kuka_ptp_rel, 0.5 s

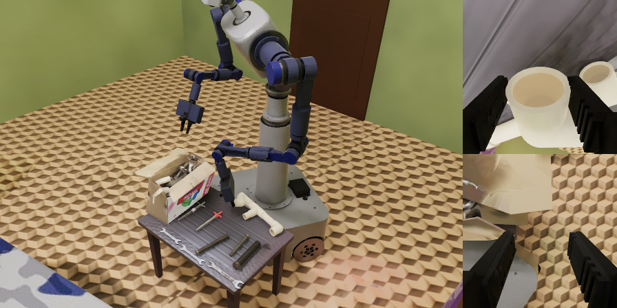R joints -71 75 64 -127 9 80 -4, 407 -167 290, 37 26 -89, 58 -81 0, 33. L joints 57 95 -46 -74 -2 89 -28, 252 215 81, -25 7 -97, -27 -96 0, 37. Base. Head 0 75. Camera 676 1684 1408, -22 -79 -56, -96 27 0

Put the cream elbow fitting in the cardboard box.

R: GRIP(33.6)
L: PTP_REL {A1 -0.54, A2 1.90, A3 -2.06, A4 -10.12, A5 0.89, A6 11.82, A7 -3.50}
L: GRIP(0.0)
SET_base({forward 0.0, left 0.0, turn_left 0.06})
